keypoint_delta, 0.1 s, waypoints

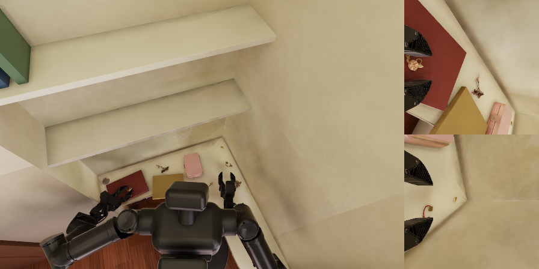R 160 1282 464, 4 40 91, 100 0 -4, 48. L -456 1358 387, 49 49 72, 83 -1 -56, 35. Camera 1417, 1 86 51, 100 -1 0

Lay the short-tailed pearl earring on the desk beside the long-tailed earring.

R499500501496500499505499499 L493509511506500491518500492
